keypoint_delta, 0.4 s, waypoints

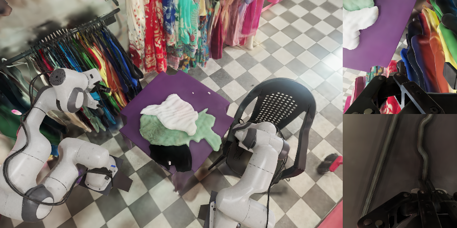R 558 1567 476, -15 99 -2, -90 -13 42, 6. L -373 912 596, 18 89 43, -94 2 34, 58. Camera 1292, 0 90 43, 100 0 0

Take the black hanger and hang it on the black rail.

R473439450494499501504501496 L500500500513500495487500505
